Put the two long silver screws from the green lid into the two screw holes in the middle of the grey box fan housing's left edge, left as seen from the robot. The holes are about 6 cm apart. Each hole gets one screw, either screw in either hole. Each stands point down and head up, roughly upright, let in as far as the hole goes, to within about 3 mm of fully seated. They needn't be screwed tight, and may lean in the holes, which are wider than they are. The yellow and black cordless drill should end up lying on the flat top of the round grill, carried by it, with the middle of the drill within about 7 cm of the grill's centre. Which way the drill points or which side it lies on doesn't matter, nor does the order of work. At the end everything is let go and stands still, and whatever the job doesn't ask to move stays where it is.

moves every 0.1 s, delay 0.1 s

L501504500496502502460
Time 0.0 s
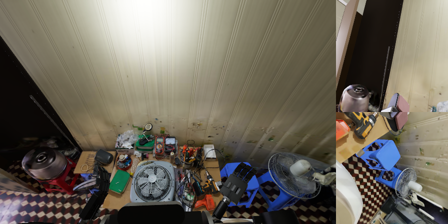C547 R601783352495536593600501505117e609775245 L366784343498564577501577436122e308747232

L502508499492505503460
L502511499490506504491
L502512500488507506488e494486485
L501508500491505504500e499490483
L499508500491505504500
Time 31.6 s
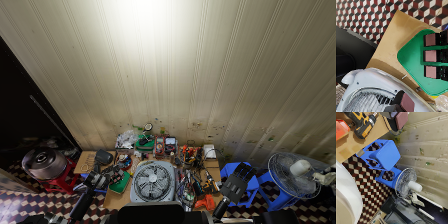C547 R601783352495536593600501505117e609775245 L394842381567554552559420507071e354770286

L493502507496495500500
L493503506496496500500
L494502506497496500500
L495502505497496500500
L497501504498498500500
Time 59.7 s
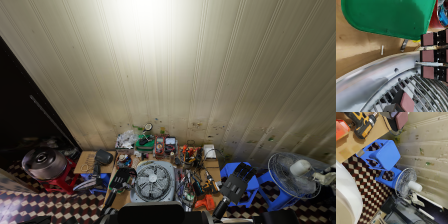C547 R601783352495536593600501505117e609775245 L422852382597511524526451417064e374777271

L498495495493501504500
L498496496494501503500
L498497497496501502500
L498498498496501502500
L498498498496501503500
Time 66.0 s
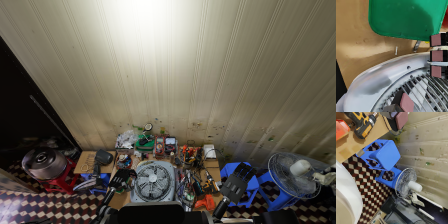C547 R601783352495536593600501505117e609775245 L420850376596521518527441424083e365777261

L501500502
L501500502
L501500502
L501500502
L501500503
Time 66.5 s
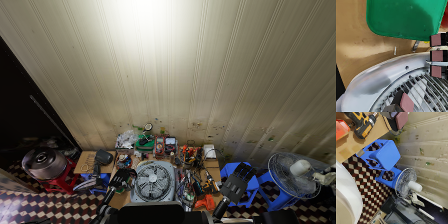C547 R601783352495536593600501505117e609775245 L420850377596521518527441424083e365777262

L501500503
L501500502
L501500502
L500500502
L500499501
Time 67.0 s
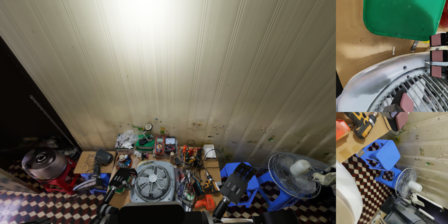C547 R601783352495536593600501505117e609775245 L421850378596521518527441424083e366777263

hold
hold
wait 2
L498494500
L496488500
L485478497496505504500
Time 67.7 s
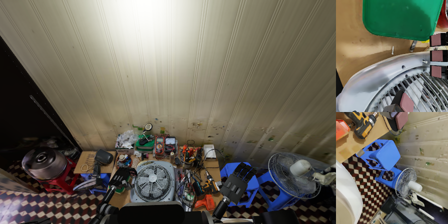C547 R601783352495536593600501505117e609775245 L420847378596520518527441424083e361776263

L476471494492510508500
L476475494492511509500
L482482493492512509500
L486486493491512509500
L487488494491512509500
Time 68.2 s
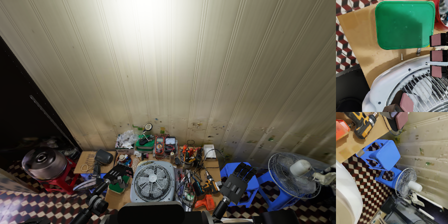C547 R601783352495536593600501505117e609775245 L411837373593536493521431431083e342771268

L489488493492512509500
L490488492492511509500e478481531
L491492492495510506508e485486520
L493494491498509503508
L492496490498508503500
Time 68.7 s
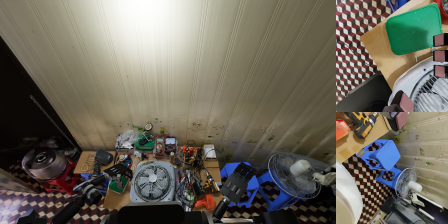C547 R601783352495536593600501505117e609775245 L406833367584545470516425436091e328762281

L494497494499506502500
L494499494501507501506e496497500
L492500491501509501506e495497498
L492499489500509501500
L493499493500507501500
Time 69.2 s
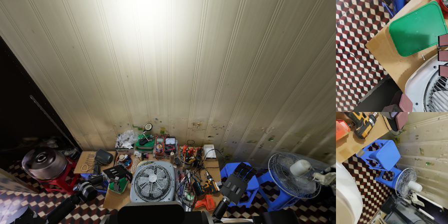C547 R601783352495536593600501505117e609775245 L402832362576548457509426433096e323757283

L492500493500507501506
L491501492501510501505e497499498
L490501492501510501500e501502496
L496500493500505500500
L493502495501507501506
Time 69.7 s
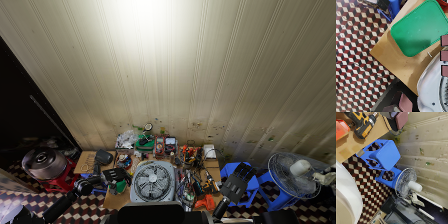C547 R601783352495536593600501505117e609775245 L398833358568550447500427432100e320755284

L490503494501511501506
L490501495500510501500e505503501
L489502497501509501505e508507497
L490503496500508500506
L488502496500507501500
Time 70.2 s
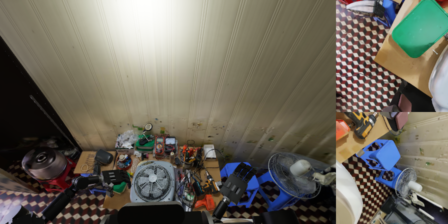C547 R601783352495536593600501505117e609775245 L393835355555553435488428431111e320755285

L488502497501507501500
L493502498500504500500
L493501500500505501506e505503502
L489502501501507501506e506503504
L490503501501506500500
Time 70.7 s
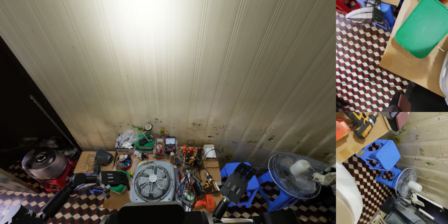C547 R601783352495536593600501505117e609775245 L387836354546555430481429432117e321754288

L490502501500506501500
L491502501500506501500
L495501502501503500500
L497501503500503500500
L497503504500506501500
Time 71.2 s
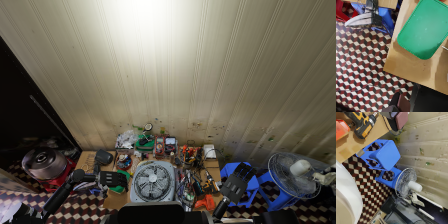C547 R601783352495536593600501505117e609775245 L383837354539556426476429434116e322753291

L498503506501506501500
L498502505501506501500e511503508
L498502504500505501500e511503508
L499502504500504500500
L499502504501504500500
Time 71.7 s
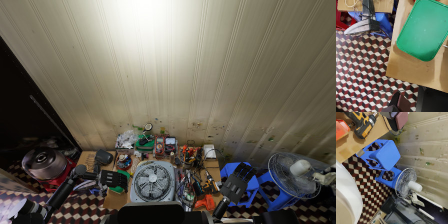C547 R601783352495536593600501505117e609775245 L381839356530557423470429436116e326754296

L499502504500503500500
L499501503500503501500
L500501503
L500501503500502500500
L500501503500503500500e509503504
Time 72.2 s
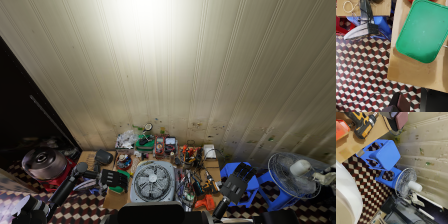C547 R601783352495536593600501505117e609775245 L381840358525558422467429437116e328753299

L500501503e509503503
L501501502500501500500
L500501502500502500500
L500501502
L500501502500502500500
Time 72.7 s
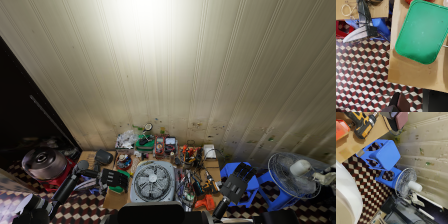C547 R601783352495536593600501505117e609775245 L381840359522558421465429438116e331754301

L500501502
L500500503501502501500
L499500502
L500501502500502500500
L500501502e508501504
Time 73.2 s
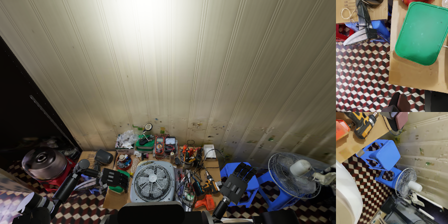C547 R601783352495536593600501505117e609775245 L380841360519558421464430439116e332753303

hold
hold
hold
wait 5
L500502502504501499500
L500503503509501498500
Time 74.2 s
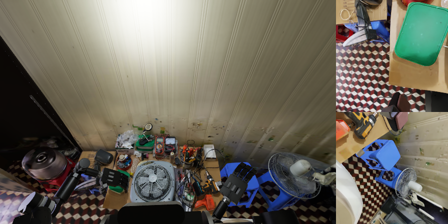C547 R601783352495536593600501505117e609775245 L380841361518561423462432438116e333754301

L499504503513500497500
L498506504515500496500
L498508504515500496500
L499509504515500496500
L500510503514500496500
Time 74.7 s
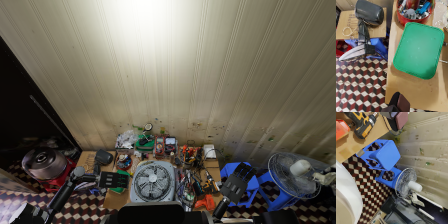C547 R601783352495536593600501505117e609775245 L380844365522579443458455421116e328758289

L501511502513500497500
L501508501509499498500
L501508500506499498500
L501509502506500498500
L502509502505500498500
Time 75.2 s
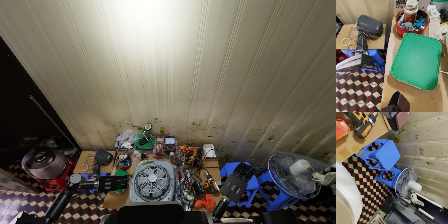C547 R601783352495536593600501505117e609775245 L380849367525588459457472414116e327761281

L502508502504500498500
L501507501504500499500
L501506501504500499500
L501504500
L501504500502500499500
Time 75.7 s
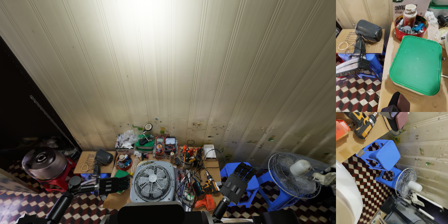C547 R601783352495536593600501505117e609775245 L381852368527590465456479413116e329763279

L501504501503500499500
L501505501502499499500
L501504501502500500500
L501504500502500500500
L501503501502500499500
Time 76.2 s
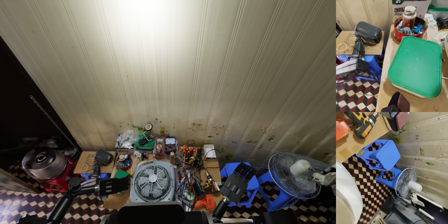C547 R601783352495536593600501505117e609775245 L381854368527591470456484412116e331764279

L501503501
L501503501501500499500
L501502501502500500500
L500502500
L500502500501500499500
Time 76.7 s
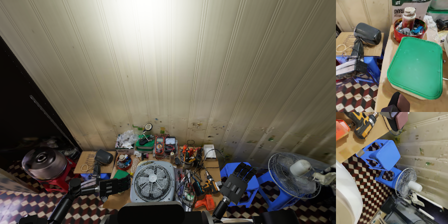C547 R601783352495536593600501505117e609775245 L382856369528592472456487411116e332764279

L501502501502500499500
L501502500
L501503500501500500500
L500503501
L500502500501500499500
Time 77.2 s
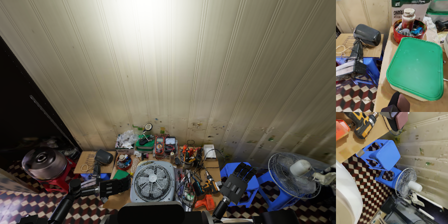C547 R601783352495536593600501505117e609775245 L382857369528593475456489411116e333765279

L501502501502500499500
L501502501
hold
hold
hold
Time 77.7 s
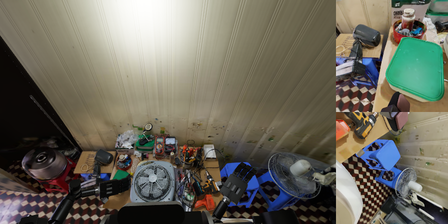C547 R601783352495536593600501505117e609775245 L382858369529593476456491411116e334765279

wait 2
L500501500
L500502500
L500502501
L500503501
L500503501
L500502501
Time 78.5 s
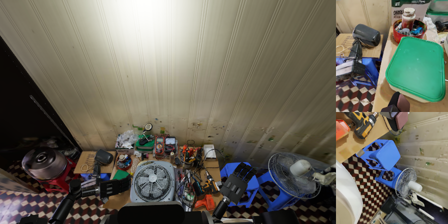C547 R601783352495536593600501505117e609775245 L382859370529593476456491411116e335765280

L500502501
L500502501
L501502501
L501502501
L500502500
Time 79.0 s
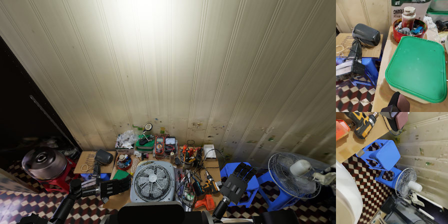C547 R601783352495536593600501505117e609775245 L382860370529593476456491411116e336765281

L500502501
L500503501
L500503501
L500500500
L500500500
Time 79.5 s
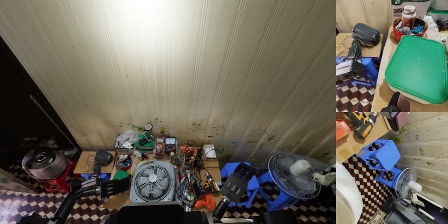C547 R601783352495536593600501505117e609775245 L382861371529593476456491411116e337766282

hold
hold
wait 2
L500501500
L500502501
L500502501
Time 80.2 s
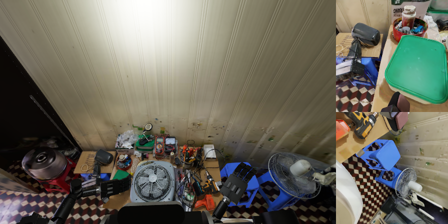C547 R601783352495536593600501505117e609775245 L382861371529593476456491411116e337766283

L500502501
L500503501
L500503501
hold
L500501500
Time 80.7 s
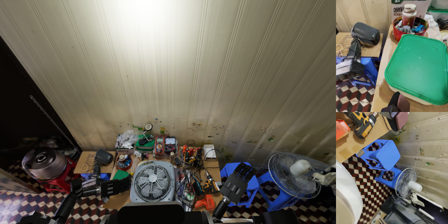C547 R601783352495536593600501505117e609775245 L382862371529593476456491411116e338766284

L500502500
L500503501
L500503501
L500502501
L500502501
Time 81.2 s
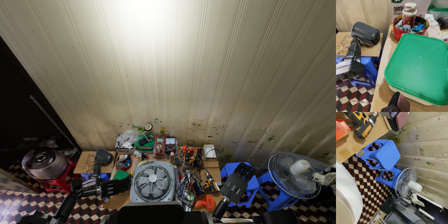C547 R601783352495536593600501505117e609775245 L382864371529593476456491411116e339766285

L500502501
L500503501
L500503501
L501502501
L500502500
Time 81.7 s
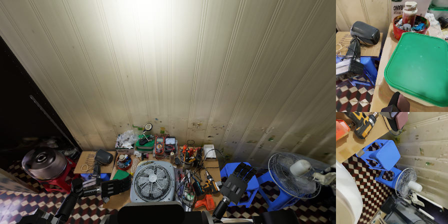C547 R601783352495536593600501505117e609775245 L382865372529593476456491411116e341766287

L500502500
L501502501
L501502501
L500502501
L500503501
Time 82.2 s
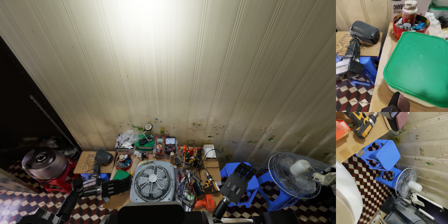C547 R601783352495536593600501505117e609775245 L382866372529593476456491411116e342766288

L501503501
L501502501
L500502501
hold
L501501500
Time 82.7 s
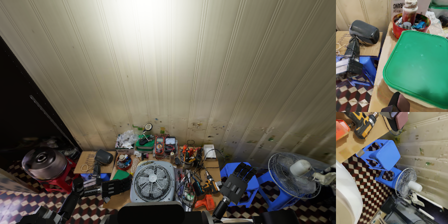C547 R601783352495536593600501505117e609775245 L382867373529593476456491411116e343765290

L501502500
L501503501
L501502501
L501502501
L501502501
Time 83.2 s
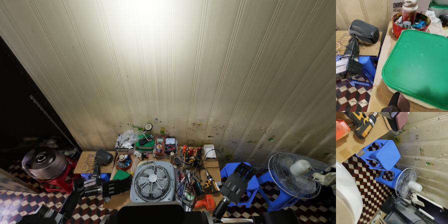C547 R601783352495536593600501505117e609775245 L383868373529593476456491411116e344765291

hold
L501502500
L500500500
L500500500
hold
